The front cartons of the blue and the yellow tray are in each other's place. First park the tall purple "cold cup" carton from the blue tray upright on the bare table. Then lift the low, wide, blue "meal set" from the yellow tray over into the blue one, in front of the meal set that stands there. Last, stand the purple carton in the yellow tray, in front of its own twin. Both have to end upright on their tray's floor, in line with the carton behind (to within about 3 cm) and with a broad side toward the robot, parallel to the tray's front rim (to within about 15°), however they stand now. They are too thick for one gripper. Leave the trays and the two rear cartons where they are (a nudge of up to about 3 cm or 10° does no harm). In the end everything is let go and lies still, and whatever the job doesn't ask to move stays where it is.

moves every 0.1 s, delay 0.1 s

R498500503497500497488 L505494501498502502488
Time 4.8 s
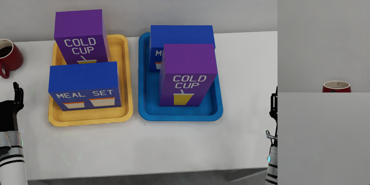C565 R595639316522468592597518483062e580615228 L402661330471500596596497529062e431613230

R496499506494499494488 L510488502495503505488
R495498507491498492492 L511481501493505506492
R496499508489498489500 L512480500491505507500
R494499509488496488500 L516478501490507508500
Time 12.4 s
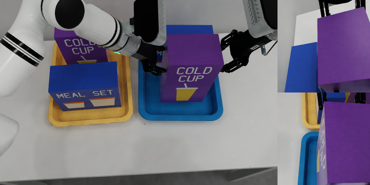C565 R551635336459591508499491600050e598542282 L514635336554581522502525403051e438582277

R475477499500499506500 L515477496501502496500
R476485500500499506500 L516484496501502495500
R476489499500499507500 L516488495501502495500
R476490499500499507500 L516488495501502495500
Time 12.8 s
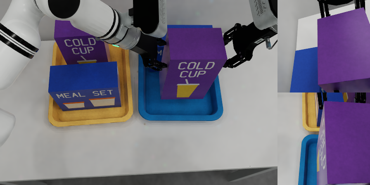C565 R551630336459591508499491600050e598539282 L514630336554581522501525403051e438579278

R476490499500499507500 L516489496501502495500
R476490499500500507500 L515490496501502495500
R476490499500500506500 L515490496501502496500
R476489499500499506500 L516489496501502496500
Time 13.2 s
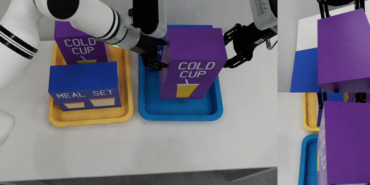C565 R551631336459591508499491600050e598539282 L514630336554581522501526403051e438579278

R477489500500499506500 L516489496500502495500
R477490500500499506500 L516489496500502495500
R477490500500499506500 L516489496501502495500
R477490500500499506500 L516489496501502495500
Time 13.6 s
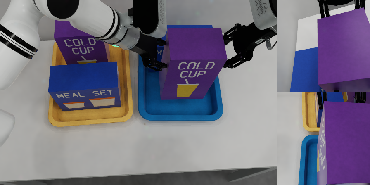C565 R551630336459591508500491600050e598539281 L514630336554581522501526403051e438579278

R476490500500499506500 L516489496501502495500
R476490500500499506500 L515490496501502496500
R476491500500499506500 L515490496501502496500
R470491491500499506500 L509490487501502496500
R465491482500500506500 L502490478501502495500
R461490474500500506500 L495490470500502495500
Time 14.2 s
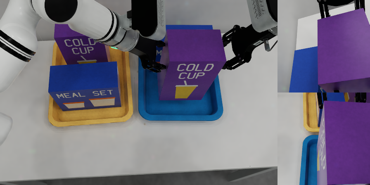C565 R549631334459591508499491600050e599538281 L513630334554581523501526403051e435581277

R460489473500499506500 L491490469500502495500
R464489479501499505500 L494490474501501495500
R465490479501499505500 L492491474501501495500
R463491477501500504500 L489491472501502496500
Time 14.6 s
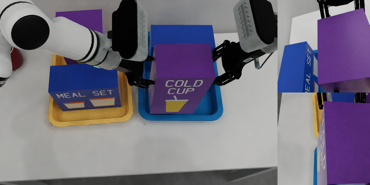C565 R542630324458591507499491600050e601533277 L505630323554581523501526403051e426586271

R462491477501500504500 L487492472500502496500
R462490479502499504500 L486492473500501496500
R461491480502499504500 L484493472500500496500
R461491481502499504500 L484493473500501496500
